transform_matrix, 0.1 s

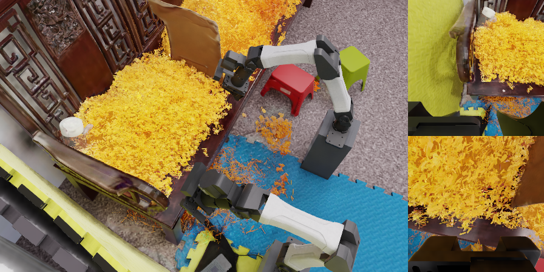R 426 -220 401, 31 7 -95, 21 -98 0, 20. L 337 316 569, 75 2 -66, 2 -100 0, 73. Camera 149 631 1592, 23 -45 -86, -89 -46 0
right matrix: 0.925 0.211 0.315 0.426 0.200 -0.977 0.068 -0.220 0.322 0.000 -0.947 0.401; gripper: 0.020
left matrix: 0.661 0.021 0.750 0.337 0.014 -1.000 0.016 0.316 0.750 0.000 -0.662 0.569; gripper: 0.073

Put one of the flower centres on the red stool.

right matrix: 0.923 0.211 0.320 0.427 0.200 -0.977 0.068 -0.220 0.328 0.001 -0.945 0.399; gripper: 0.016
left matrix: 0.662 0.021 0.749 0.337 0.014 -1.000 0.015 0.316 0.749 0.000 -0.663 0.569
